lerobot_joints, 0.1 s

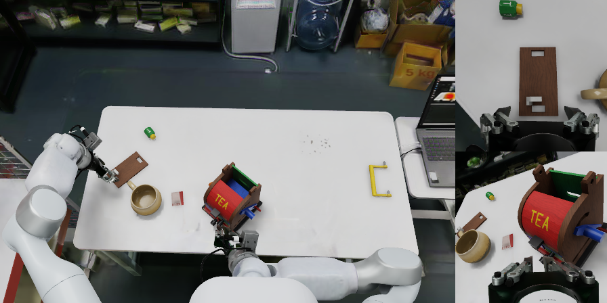R joints -9 55 -61 127 101 12 73, 394 43 156, 64 31 -70, 5 -93 -37, 17. L joints 152 50 -63 -39 -81 14 49, 618 457 57, 19 -18 -97, -71 -70 -1, 89. Camera 48 -13 1338, 46 3 -89, 3 -100 -2
{"right_j1.pos": -9.4, "right_j2.pos": 55.1, "right_j3.pos": -61.0, "right_j4.pos": 126.5, "right_j5.pos": 100.8, "right_j6.pos": 11.7, "right_j7.pos": 73.1, "right_grip.pos": 19, "left_j1.pos": 151.6, "left_j2.pos": 50.4, "left_j3.pos": -62.6, "left_j4.pos": -39.1, "left_j5.pos": -80.6, "left_j6.pos": 14.4, "left_j7.pos": 48.6, "left_grip.pos": 99}

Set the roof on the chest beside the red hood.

{"right_j1.pos": -9.4, "right_j2.pos": 55.1, "right_j3.pos": -61.0, "right_j4.pos": 126.5, "right_j5.pos": 100.8, "right_j6.pos": 11.7, "right_j7.pos": 73.1, "right_grip.pos": 20, "left_j1.pos": 153.2, "left_j2.pos": 51.2, "left_j3.pos": -63.0, "left_j4.pos": -37.5, "left_j5.pos": -81.3, "left_j6.pos": 13.9, "left_j7.pos": 48.5, "left_grip.pos": 99}
